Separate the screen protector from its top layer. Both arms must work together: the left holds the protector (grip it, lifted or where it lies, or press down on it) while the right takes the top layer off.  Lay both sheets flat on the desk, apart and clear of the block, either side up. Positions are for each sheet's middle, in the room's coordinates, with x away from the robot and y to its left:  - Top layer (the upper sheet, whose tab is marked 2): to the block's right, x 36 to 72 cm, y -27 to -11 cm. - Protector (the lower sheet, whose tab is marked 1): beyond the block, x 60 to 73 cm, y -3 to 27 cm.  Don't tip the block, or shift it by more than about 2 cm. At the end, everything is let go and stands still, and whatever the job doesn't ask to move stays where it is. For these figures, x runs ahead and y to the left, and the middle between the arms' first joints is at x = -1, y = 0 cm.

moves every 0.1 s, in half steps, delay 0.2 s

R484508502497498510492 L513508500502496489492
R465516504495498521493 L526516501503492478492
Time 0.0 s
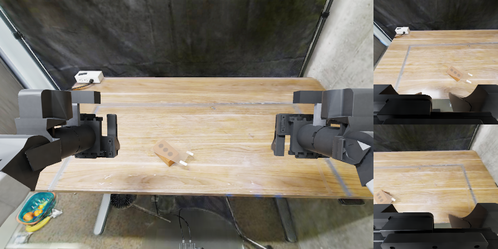C546 R565601328501568573600501497071 L441598328502566575600501497071

R443528506491496533489 L543532495502488465491
R426540508486494543495 L559556487498486454493
R413552506482492549487 L568572482494486449489
R408558504479492552500 L570574481493486445495
R406564498477492553495 L570570481492486443500
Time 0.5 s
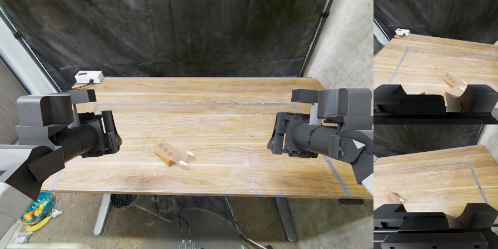C546 R557602330489568572598518498055 L447599330507557582598483503053

R406570494473490554500 L570568481494484443500
R407572491471490555500 L570568481494484443500
R407568489471490555500 L567572480491484441500
R405568485471490555500 L565572479490484442500
R407566483469490554500 L565574479490484442500
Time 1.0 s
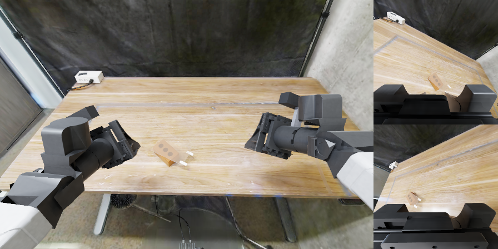C546 R542609333464565567588547501049 L459606331517547587586450510051

R408568480467490555500 L562572477490484444500
R410568482467492555500 L558574479488482445500
R411566477466492553500 L552576479487480447500
R412566475464490553500 L549578482487478447500
R416566473463490552500 L545586484486478450500
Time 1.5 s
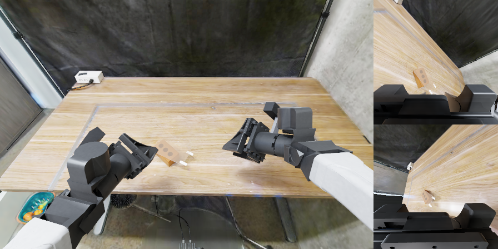C546 R526616336441554561569572503049 L473611330527533590562422510051

R424564472462490548500 L537590484483478453500
R442558468462492537500 L522584485481482466500
R450552469465494532500 L514576486482482473500
R459546475470494528500 L510566488485484476500
R463548475470494524500 L512564485486486479500
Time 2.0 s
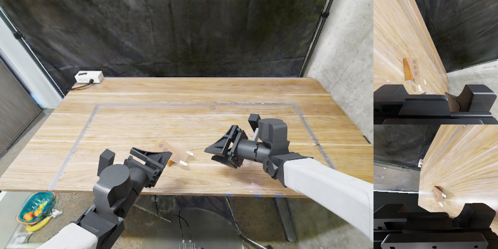C546 R513621336425540553547588499049 L482617330528523593536407513051

R469552473471494519500 L505566483484488485500
R473548474474496516500 L503564484485490488500
R478544474477496513500 L499558485487492492500
R482542475476496511500 L500558483487494494500
R481544477478496510500 L500556483487494494500
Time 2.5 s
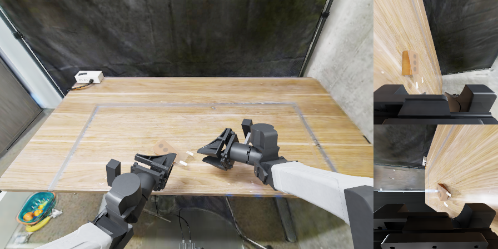C546 R507624336420533550536593496049 L486620330526520595522403514051

R481544477478496510500 L502556482487494494500
R483546476478496510500 L500556483486494497500
R489544474479496506500 L496554482487496500500
R493542475480496503500 L491550482488496502500
R496538476484496502500 L491548482489498504500
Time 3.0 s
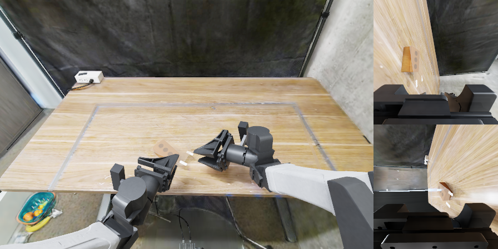C546 R504625337417529548530595493049 L488622330525518595515402514051

R496538478485496499500 L491546482487498505500
R496538478485496499500 L491546482487498505500
R496538478485498499500 L491546482487500505500
R497534480487498500500 L495540485489500506500
R500520487492498501500 L497526491493500505500
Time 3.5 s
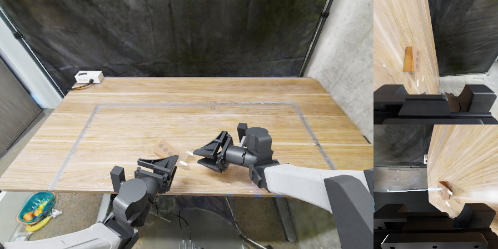C546 R504627335417531546529595490049 L487624329524520595515403516051

R501506496 L498514494
L499506498
R501496502
R501496504
hold
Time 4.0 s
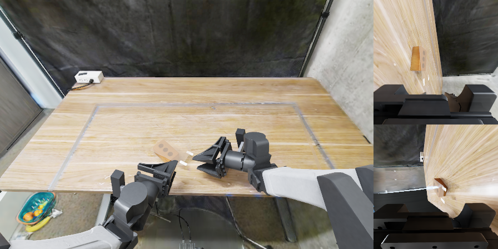C546 R503630333416532544529595486049 L487627328523523594517403519051

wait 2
R493518509502500499487 L499522503500500500485
R485536516502500499487 L498544507500500500485
R479552518497500499485 L496558508498500501487
R475550520495500498495 L494556506498500501493
R482526521499502498494 L496530506
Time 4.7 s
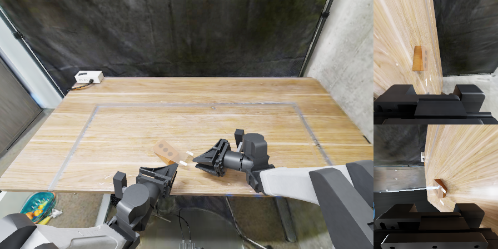C546 R502635334416532544529595487032 L487634329523523594517403520029

R482512528 L496520508
R481504530506504500500 L495510510
R479508529 L496510512
R485506523 L495504510
R485502524 L498498511
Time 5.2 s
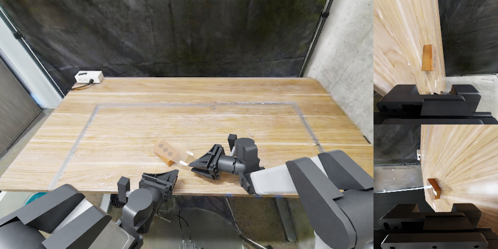C546 R498641335415533542529594486026 L487641329523525594518404521026

R484496527506504498500 L499496515
R481496528506504498500 L500498517
R484496525506504498500 L500496517
R485496524 L501488521507500495500
R485496524 L504486522507500495500
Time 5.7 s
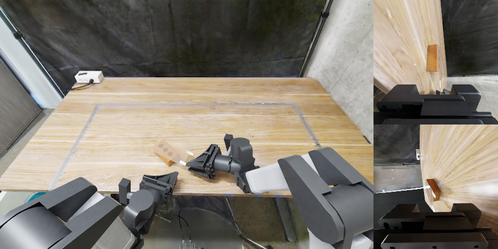C546 R496642337415533542530594486026 L487644329523527594519404523026

R487494524 L504484522507500495500
R490494521 L504478524509500495500
R494494519 L504474524509500495500
R495496517 L504472524509500495500
R495496517 L504472524511500494500
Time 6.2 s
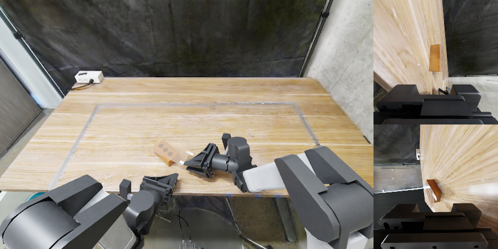C546 R495642338416533542530594486026 L487646329522528593519405524026

R497496514 L504472524511500494500
R497498510 L504478518507502495500
R499500504 L501492508
L501496502
hold
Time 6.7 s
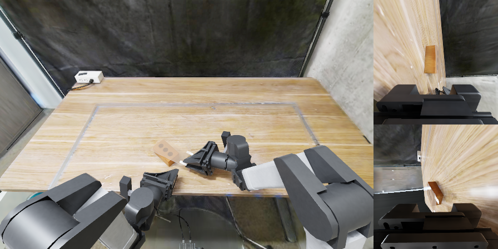C546 R494641340416532544530595488026 L487643332523524594517403520026

hold
hold
hold
R499500498498498501474
R499500498498498501474
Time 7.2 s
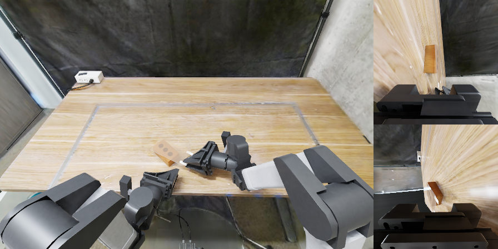C546 R494641340417533544530594487026 L487643332524524594516403520026

R499500498498498501488
hold
hold
hold
R501496496 L501498502
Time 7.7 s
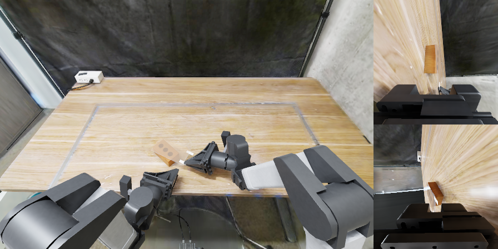C546 R494641340416533544530595487002 L487643332524524594517404520026

R501490497 L499498503
R500476500 L501500508
R500466500 L500500511
R499460503505500502498 L502502510
R499452503510502503497 L502506506
R498448505510502503497 L503508503
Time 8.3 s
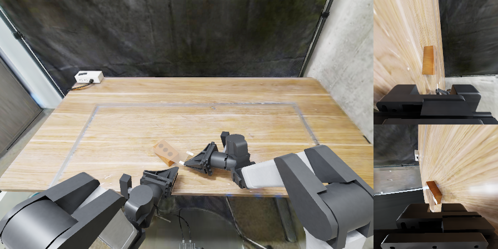C546 R494642339416535542531594483003 L487642334523523595516403519026

R498444505510500503497 L503508503
R498442505511500502497 L503510503
R496440508511500502497 L503510501
R495438508514500503497 L501510502
R495440508514502503497 L500512500
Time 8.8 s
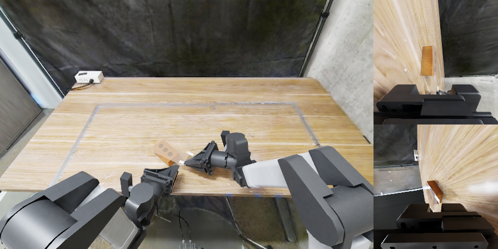C546 R494640339417537541531593481003 L487641335523522595515403519026

R496448506514502503497 L500512500
R498454505511502502498 L502512499
R498458507511502502498 L501512497
R498458507511502502498 L501512497
R498458507511502502498 L501512497
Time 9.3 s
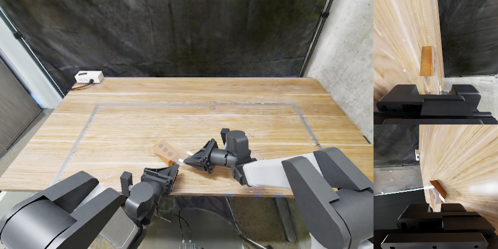C546 R493637339416536541531593482002 L487641335523522595516403519026

R498464507511502502498 L501512497
R500480506507502502498 L499508498
R501494504 L500504500
hold
hold
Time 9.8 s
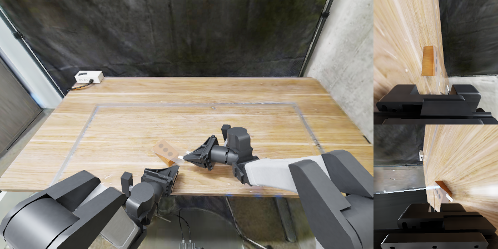C546 R493632340416533543530594486001 L487642335524523594516403520026

hold
hold
hold
hold
hold
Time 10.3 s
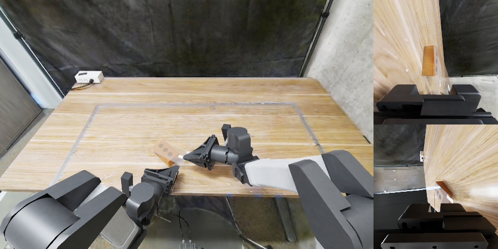C546 R493632340416532544530595487001 L487643335524523594516403520026

L502500506
L502500512
L504500518
L504500522
L504500522
L503498520
L504498516
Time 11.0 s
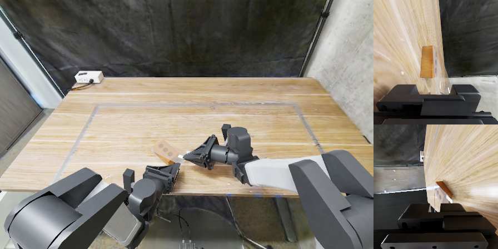C546 R493632340416532544530595487001 L488643338524523594516403520026

L504498516
L504498516
L502498512
L502498510
L501500508
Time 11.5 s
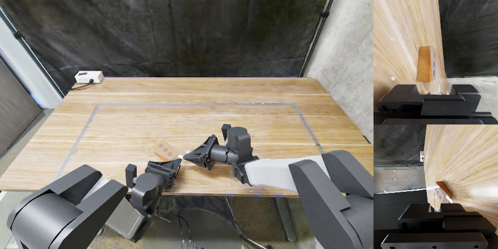C546 R493632340416532544530595487001 L489642342524523594516403520026

L500500506
hold
hold
hold
L498502501500498500474
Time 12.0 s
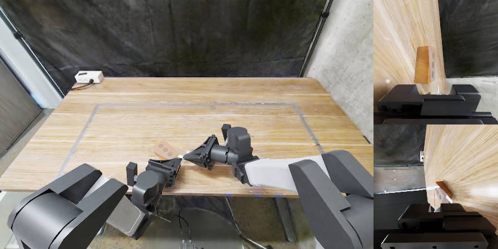C546 R493632340416532544530595487001 L490642343524523594516403520026

L498502501500498500474
L498500501500498500489
hold
hold
hold
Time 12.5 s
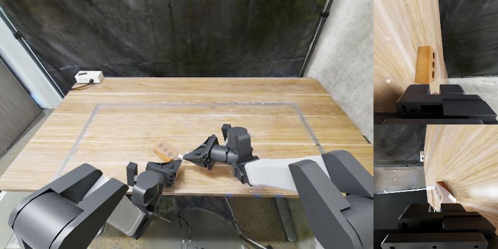C546 R493632340416532544530595487001 L490642343524524594516403520000

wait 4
R502486499
R503470501
R522454503500508500499
R541440507504518501499
R566446512506532500499
R585462518504544501499
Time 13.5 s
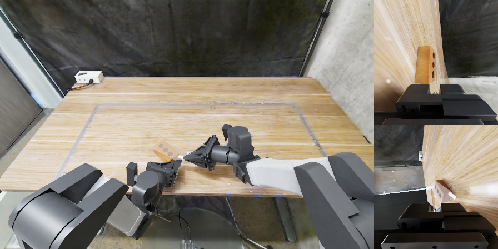C546 R495628338417533545530594485001 L490642343524524594516403520000

R592482520500552500499
R593492522500554500499
R594492523500556500499
R596488525500556500499
R598494524502558499499 L501474502506500498499
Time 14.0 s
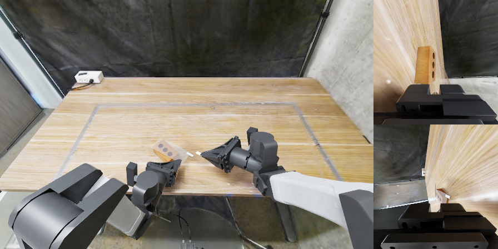C546 R512625339433533567525594478000 L490642343523524594516403520000

R600498523503558501499 L503450503513500495499
R597518520500556500499 L503432503516502492500
R592534520498552501499 L503422503518502491499
R574534518497542499499 L503432501516502492499
R561550516496536499499 L501452508508506497499
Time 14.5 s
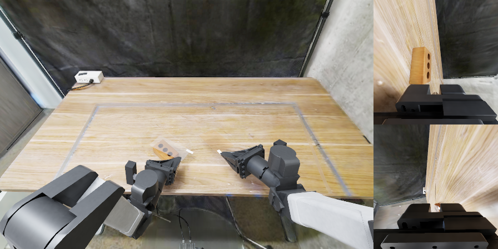C546 R529628340459533585517594472000 L490636344523518596514402515000

R552570513491530499499 L496468518498508501499
R544582510485526501499 L494466524498508501499
R536582506483520500499 L490456548504514499499
R526566508487514500499 L487458564503522501499
R522560509489510500499 L484468572501526502499
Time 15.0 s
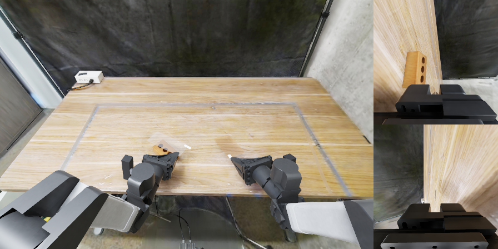C546 R537638341473536589512593466000 L487633348523521595515403518000

R517554506487508500499 L487478571501530504499
R516548503485506501499 L491492569499534503499
R512538504487506500499 L492504565497534503499
R510532505489506500499 L490500565501534502499
R510530505491506499499 L490496565503536501499
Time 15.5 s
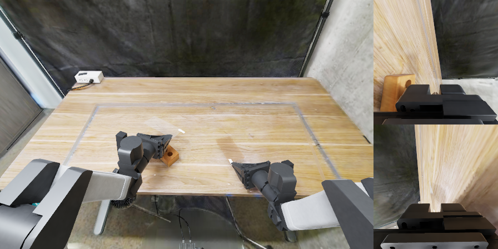C546 R539645341475540588511592461001 L480629365531524592517403520000

R511528507491506499498 L489496564504534501499
R509524507491504499514 L485506563504534501499
R509520507493504498510 L485514563503534501499
R510518509495504498508 L485522563503532501499
R513510500 L484536557499530504499
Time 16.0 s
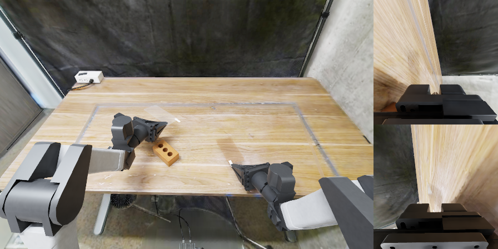C546 R539648341475543587510590458016 L474630382544524586519403518000

R515508488 L486550550496528506499
R514504484 L490550538496526506499
R516492467 L491558529491522510499
R517470460 L492562524486520516499
R517446458506502498513 L494554519487516517499
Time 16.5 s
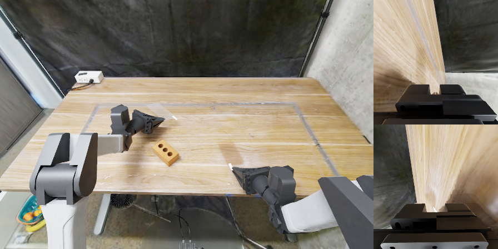C546 R540650337476546585510589455010 L471640393554532578524405523000

R513428465506500498513 L492544513491514516499
R508422480508498499506 L495532508498510511499
R504426492510498498500 L496524506501508508499
R499456496506496500500 L496524499499506504514
R497472503506496500500 L496520499499504503511
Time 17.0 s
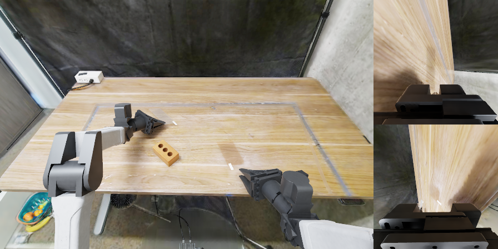C546 R544639329479546586508588454024 L470647395554544572533410529001

R498480507506496498500 L496520499498504501509
R498482507506496498500 L496516501
R499480509506496498500 L496514501
R499478509508496497500 L496512501
R499480509508496499500 L496508501
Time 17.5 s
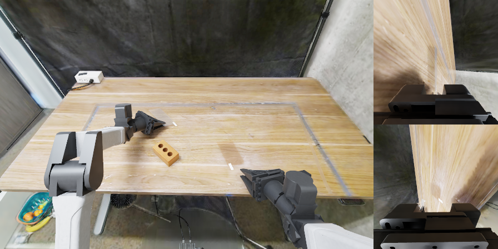C546 R543639329478547586509588454024 L470648395554545571534411530010

R499484509506498500500 L488504490
R498490507 L481498477
R499492504 L471486462
R499496503 L468478446
L478462457
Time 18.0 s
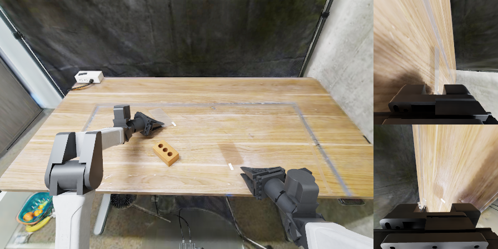C546 R543637330477545587509589456024 L466652393555546570534411531010

L484448468504502501514
L492438473506502500514
L496432472504502501505
L495438474
L496446478
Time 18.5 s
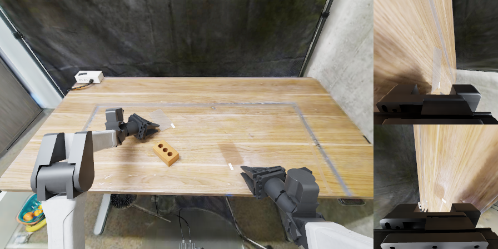C546 R543636330477544587509590457024 L463647389555546570534411531025

L497452480
L499458479
L499458481
L499454481
L500452483
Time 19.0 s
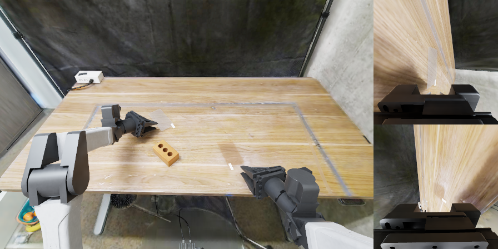C546 R543636330477544587509590457024 L462643388555546570535411531024

L500452483
L501458485
L501462485
L501466485
L503468484
